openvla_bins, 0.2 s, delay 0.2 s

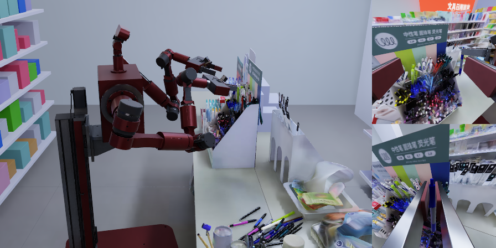R 236 -178 2016, 89 8 45, 37 44 -81, 8. L 161 -280 2161, 89 36 -29, -41 32 -86, 92. Base. Camera 958, 0 -94 -34

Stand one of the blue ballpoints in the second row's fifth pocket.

116 123 134 125 125 120 0 128 128 128 128 128 128 254 128 128 128
